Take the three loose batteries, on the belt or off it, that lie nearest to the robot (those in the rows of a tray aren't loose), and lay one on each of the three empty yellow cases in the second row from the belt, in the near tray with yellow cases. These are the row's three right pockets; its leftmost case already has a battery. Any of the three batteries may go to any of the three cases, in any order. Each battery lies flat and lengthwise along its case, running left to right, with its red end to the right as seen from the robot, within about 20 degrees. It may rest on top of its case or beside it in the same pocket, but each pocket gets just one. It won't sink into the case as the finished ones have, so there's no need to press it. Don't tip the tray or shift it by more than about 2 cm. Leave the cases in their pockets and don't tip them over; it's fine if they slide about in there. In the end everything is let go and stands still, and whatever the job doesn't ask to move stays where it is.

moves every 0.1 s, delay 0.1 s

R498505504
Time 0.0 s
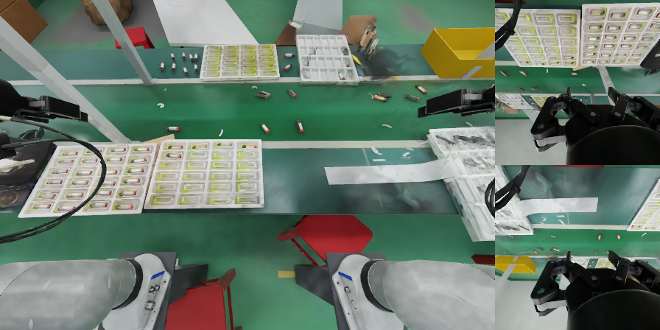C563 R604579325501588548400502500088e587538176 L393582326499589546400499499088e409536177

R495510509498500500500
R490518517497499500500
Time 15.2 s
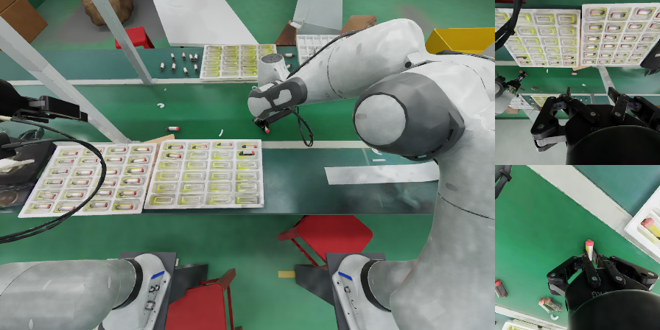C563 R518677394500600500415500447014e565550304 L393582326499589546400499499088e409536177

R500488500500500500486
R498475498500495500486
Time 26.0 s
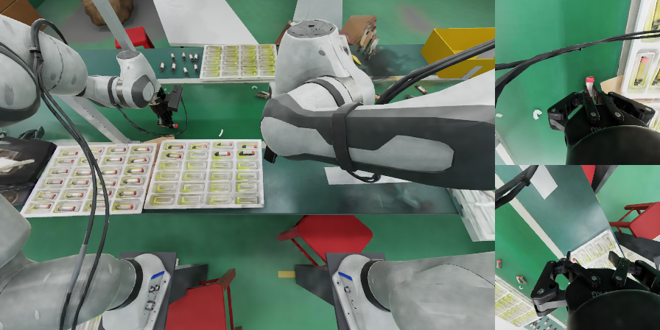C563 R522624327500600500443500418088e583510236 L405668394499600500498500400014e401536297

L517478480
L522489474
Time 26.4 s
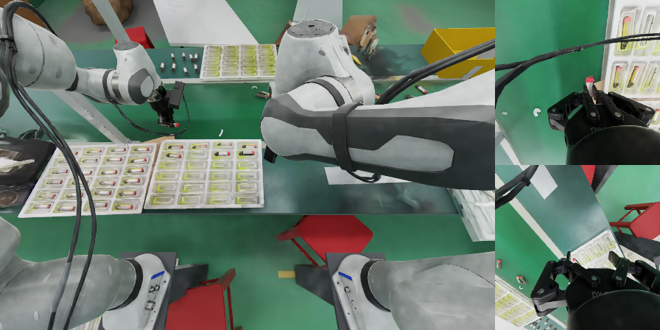C563 R522624327500600500443500418088e583510236 L413662386499600499498499400014e404529290

L523499474
L523499473
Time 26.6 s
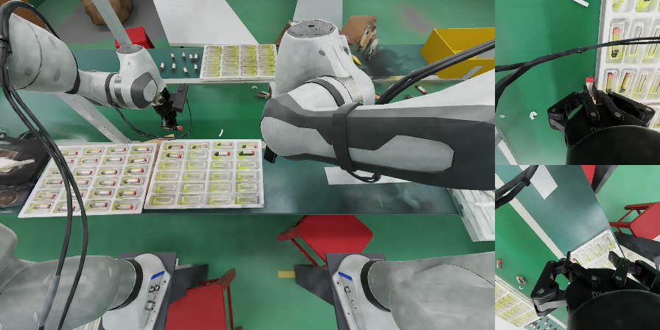C563 R522624327500600500443500418088e583510236 L419662379500600500498500400014e407526286

L523499474
L523498475
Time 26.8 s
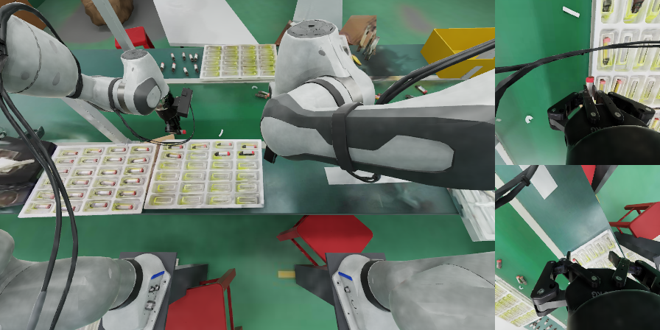C563 R522624327500600500443500418088e583510236 L422662375500600500498500400014e408524284

L522499474500499500490
L522499474
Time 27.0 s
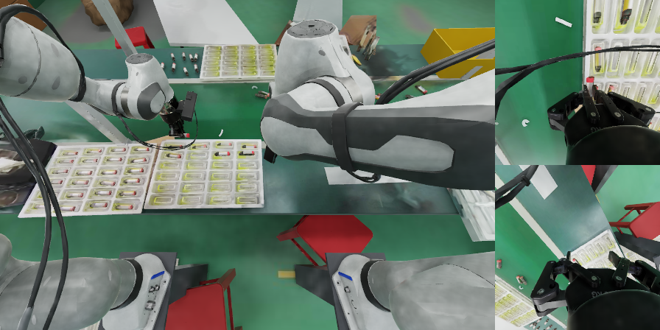C563 R522624327500600500443500418088e583510236 L427662370500600500499500400014e410522281

L522499474
L522499475
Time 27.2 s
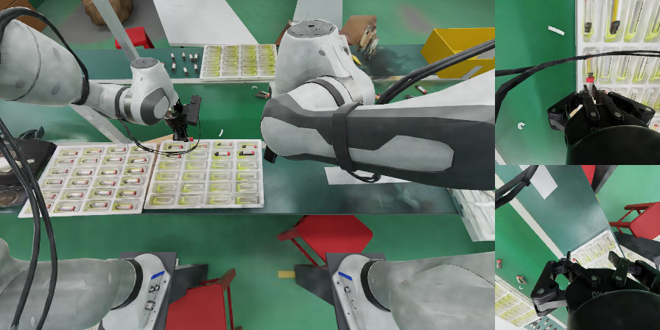C563 R522624327500600500443500418088e583510236 L432662365500600500499500400014e411521279

L519499478
L513499485
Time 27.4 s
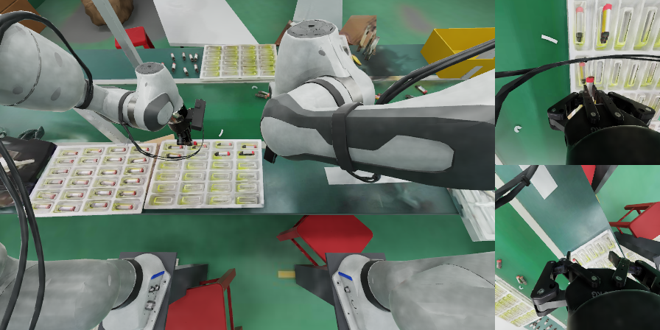C563 R522624327500600500443500418088e583510236 L436662361500600500499500400014e413519277

L510503488
L509505489
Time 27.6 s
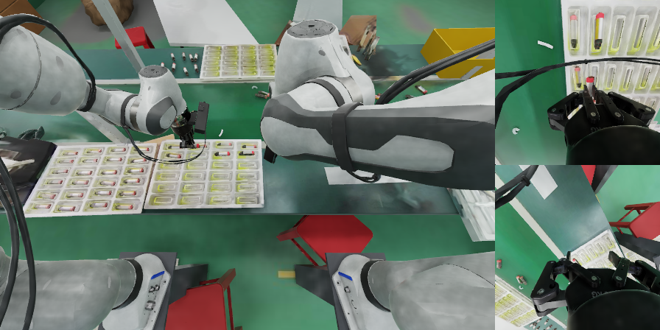C563 R522624327500600500443500418088e583510236 L438662358500600500499500400014e414519276

L509506489
L507504492500499500490
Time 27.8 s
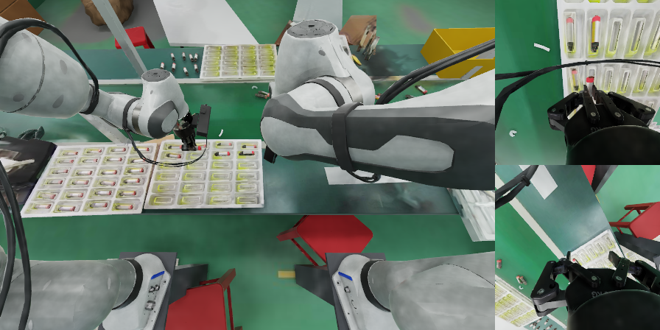C563 R522624327500600500443500418088e583510236 L441664356500600500499500400014e414519275

L504503494
L503502496
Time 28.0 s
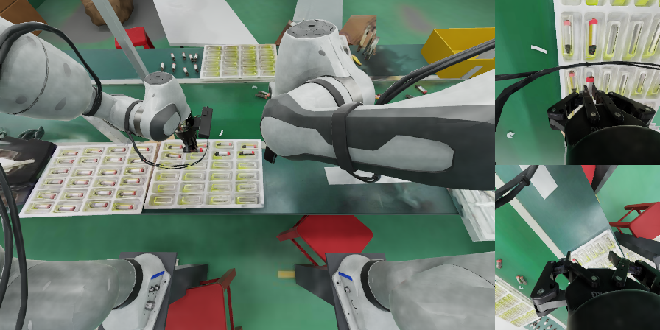C563 R522624327500600500443500418088e583510236 L441664355500600500500500400014e415519275

L503504497
L501506498
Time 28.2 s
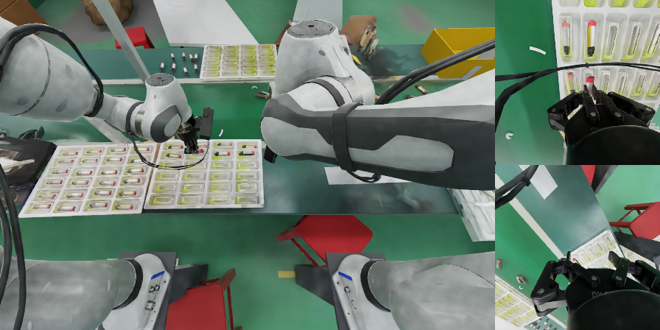C563 R522624327500600500443500418088e583510236 L442665354500600500500500400014e415519276

L501508498
L501506499
